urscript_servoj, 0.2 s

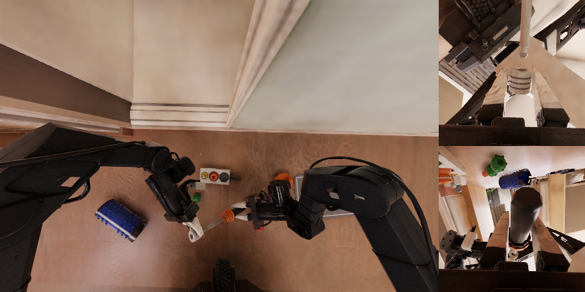R joints 23 137 -39 -69 50 101, 96 -50 120, -19 92 -36, -98 -13 18, 25. L joints -29 119 -85 55 -40 -2, 110 74 256, -85 -52 -7, 37 -69 62, 26. Camera 357 7 605, -3 0 -100, -1 -100 0
servoj([0.4040, 2.3834, -0.6837, -1.2059, 0.8644, 1.7607]) # right
rq_move(193) # right
servoj([-0.5039, 2.0774, -1.4780, 0.9677, -0.6947, -0.0401]) # left
rq_move(188) # left

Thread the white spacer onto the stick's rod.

rq_move(255) # right
servoj([-0.5102, 2.0901, -1.4946, 0.9691, -0.6964, -0.0573]) # left
rq_move(255) # left
